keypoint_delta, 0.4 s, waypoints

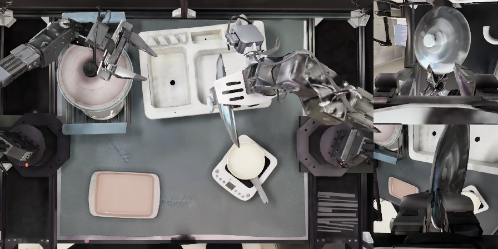R 94 627 62, -32 95 -6, 92 32 20, 2. L -90 699 155, 92 5 -40, 39 7 92, 55. Camera 959, 1 100 2, 100 -1 0

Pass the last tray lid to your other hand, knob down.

R510516472436453564421461548 L527497477501501504498500496
